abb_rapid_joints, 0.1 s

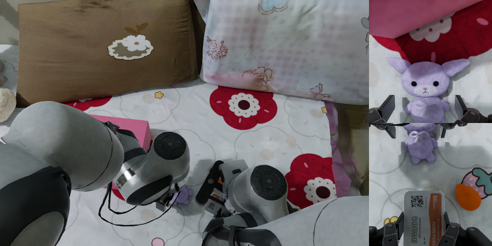R joints 60 0 -14 -166 28 174 -48, 281 -58 69, 8 15 -99, 91 -42 1, 59. L joints -2 13 -27 -155 22 165 -116, 329 87 21, 0 1 -100, 91 -41 -1, 90. Camera 65 29 990, 46 4 -89, 9 -100 0
T_ROB_R: MoveAbsJ [59.9,-0.4,-14.4,-166.4,27.8,173.7,-47.8], vmax, fine, tool0;
T_ROB_R: g_MoveTo 58.5;
T_ROB_L: MoveAbsJ [-2.0,12.9,-26.8,-155.1,21.8,164.8,-115.7], vmax, fine, tool0;
T_ROB_L: g_MoveTo 89.6;

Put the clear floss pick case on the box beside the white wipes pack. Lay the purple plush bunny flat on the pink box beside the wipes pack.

T_ROB_R: g_MoveTo 18.5;
T_ROB_L: MoveAbsJ [-2.9,14.0,-25.9,-154.5,22.7,165.5,-116.5], vmax, fine, tool0;
